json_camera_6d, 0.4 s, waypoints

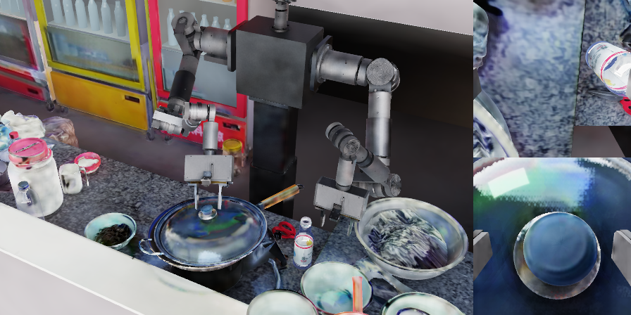R -90 150 1701, -3 99 -15, -99 0 16, 66. L 309 216 1676, -3 83 56, -89 -28 37, 80. Camera 1381, 0 -83 -56
{"right": {"position": [-0.090, 0.150, 1.701], "rotation": [-0.156, -0.150, -0.976, -0.987, -0.002, 0.158], "gripper": 0.066}, "left": {"position": [0.309, 0.216, 1.676], "rotation": [-0.462, 0.482, -0.744, -0.886, -0.281, 0.368], "gripper": 0.080}}

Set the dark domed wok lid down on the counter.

{"right": {"position": [-0.090, 0.156, 1.701], "rotation": [-0.155, -0.151, -0.976, -0.987, -0.003, 0.158], "gripper": 0.026}, "left": {"position": [0.309, 0.216, 1.676], "rotation": [-0.463, 0.482, -0.744, -0.886, -0.282, 0.369], "gripper": 0.080}}
